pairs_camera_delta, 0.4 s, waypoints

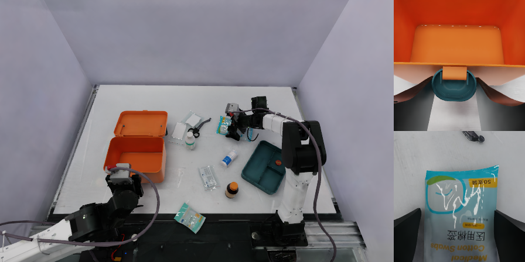R 158 -20 996, -75 4 66, 30 -87 39, 83. L -240 176 760, -2 -60 80, 100 -2 1, 49. Camera 839, 2 -56 -83

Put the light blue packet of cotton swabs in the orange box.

R: position x=-2 y=+0 z=-7 rotation rx=+13.1 ry=+3.2 rz=-2.9 grip=-3 | L: position x=+0 y=+3 z=+0 rotation rx=-0.4 ry=-1.1 rz=+1.4 grip=-44
